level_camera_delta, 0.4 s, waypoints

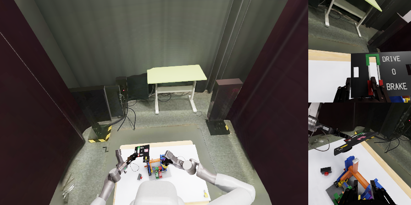R 31 1129 470, -70 54 46, 50 -8 86, 25. L -211 1216 549, 49 37 79, 77 -60 -20, 44. Camera 1386, -2 71 71, 100 3 0

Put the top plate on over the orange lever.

R456463522465537524497 L536471568504480470456
